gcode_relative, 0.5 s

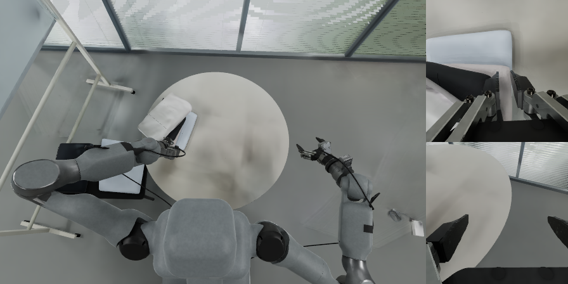R 415 -463 164, 76 30 -58, 37 -93 0, 100. L 415 181 54, 39 -12 -91, -87 27 -41, 15. Camera 64 -20 1186, 31 -1 -95, 2 -100 1

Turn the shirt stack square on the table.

T2 G91 G1 X0.6 Y3.3 Z0.6 A1.2 B3.0 C0.4 S23.5
